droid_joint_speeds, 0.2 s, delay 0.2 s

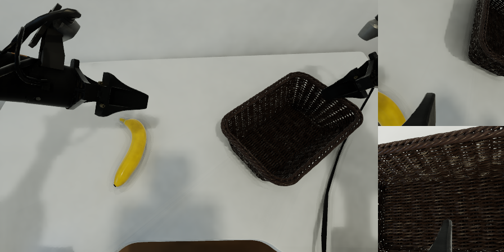R joints -20 99 -70 37 67 -68, 355 -291 152, 26 49 -83, 58 -77 -27, 63. L joints -7 75 -54 -52 58 46, 280 129 230, 31 -70 -64, -55 -68 48, 100. Camera 56 11 486, 54 3 -84, 0 -100 -3

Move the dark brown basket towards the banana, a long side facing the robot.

[-0.11, 0.15, -0.11, 0.01, 0.01, -0.11, 0.37, 0.00, 0.00, 0.00, 0.00, 0.00, 0.00, 0.00]
